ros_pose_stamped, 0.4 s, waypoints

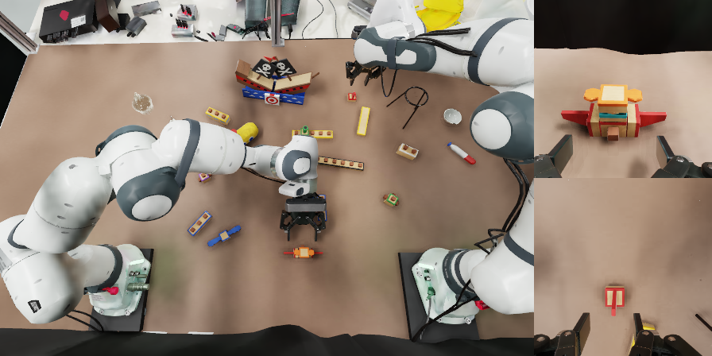R 677 -308 104, -1 -1 -100, -4 -100 1, 48. L 90 -81 32, -85 1 -52, -1 100 2, 87. Camera 10 0 946, 31 4 -95, 1 -100 -4
right_pose: {position: {x: 0.6769, y: -0.3081, z: 0.1037}, orientation: {x: 1.000, y: -0.019, z: -0.004, w: 0.004}}
right_gripper: {position: 0.0485}
left_pose: {position: {x: 0.0899, y: -0.0812, z: 0.0316}, orientation: {x: 0.008, y: -0.872, z: -0.007, w: 0.489}}
left_gripper: {position: 0.0875}

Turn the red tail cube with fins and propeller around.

right_pose: {position: {x: 0.6772, y: -0.3080, z: 0.1035}, orientation: {x: 1.000, y: -0.019, z: -0.003, w: 0.003}}
right_gripper: {position: 0.0488}
left_pose: {position: {x: 0.0726, y: -0.0839, z: 0.0243}, orientation: {x: 0.007, y: -0.866, z: 0.002, w: 0.501}}
left_gripper: {position: 0.0878}
